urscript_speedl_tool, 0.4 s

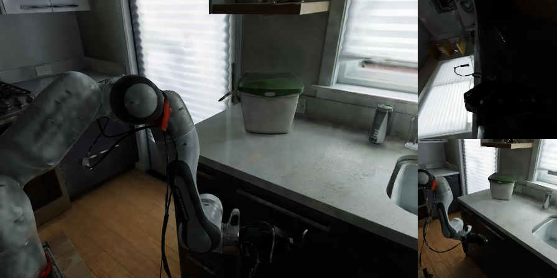R 243 646 602, 99 2 -12, 0 98 19, 3. Camera 544, -1 44 90, 100 2 0

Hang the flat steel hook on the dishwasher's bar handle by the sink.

speedl(in_tool([-0.017, 0.023, 0.015, 0.04, -0.15, -0.21]), a=5)
rq_move(254)
